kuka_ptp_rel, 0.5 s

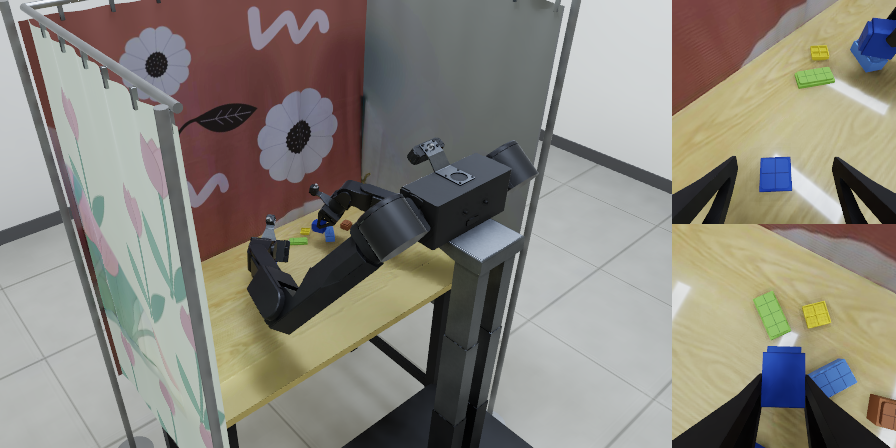R joints -36 7 31 -68 -23 2 64, 576 -53 89, 49 27 -83, 48 -88 0, 31. L joints 34 -26 -35 64 33 -31 -30, 565 152 81, 56 -57 -60, -73 -68 -3, 75. Camera -789 1011 1269, 64 -52 -56, -64 -77 0

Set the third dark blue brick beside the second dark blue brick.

R: PTP_REL {A1 8.30, A2 1.58, A3 -3.45, A4 -16.56, A5 7.60, A6 -14.90, A7 6.00}
R: GRIP(0.0)
L: PTP_REL {A1 2.86, A2 2.36, A3 -4.93, A4 3.14, A5 -0.36, A6 -0.29, A7 -12.82}
L: GRIP(75.5)
